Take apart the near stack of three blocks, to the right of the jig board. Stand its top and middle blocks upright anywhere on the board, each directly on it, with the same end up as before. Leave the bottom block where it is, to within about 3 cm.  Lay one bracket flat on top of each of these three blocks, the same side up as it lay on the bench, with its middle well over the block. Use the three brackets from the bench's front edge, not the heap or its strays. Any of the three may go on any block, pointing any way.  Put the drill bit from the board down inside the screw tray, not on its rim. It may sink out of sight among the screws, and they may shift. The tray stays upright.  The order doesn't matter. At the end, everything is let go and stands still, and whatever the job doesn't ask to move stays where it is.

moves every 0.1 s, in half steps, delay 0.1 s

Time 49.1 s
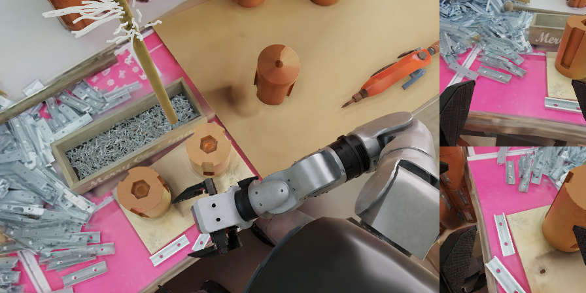C574 R485667260420552471464497593082e563637294 L471658234432530567571502570082e533625174

R497554482502484483500e468504506
R494550486502486486500
R495540488501488490500
R496530489499490492500
R495522493501492496500
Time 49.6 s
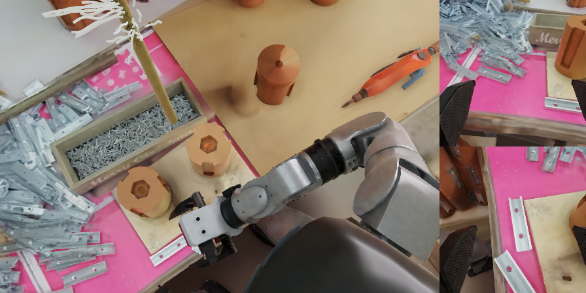C574 R485676257428559464456500590082e557639294 L471658234432530567571502570082e533625174

R496518496503494497500
R494516498503496497500
R494514498501496499500
R494514498501496499500
R494514500501494499500
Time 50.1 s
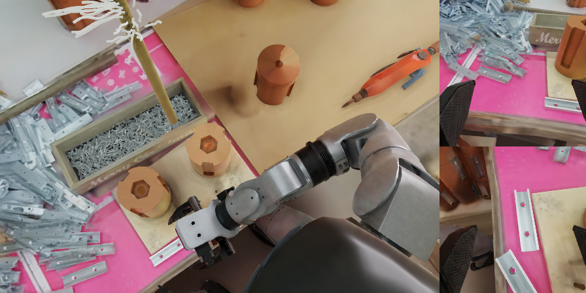C574 R484680256431562462452502588082e555640294 L471658234432530567571502570082e533625174

R494506500
R496502502
R496498499
R494496500
R494496500
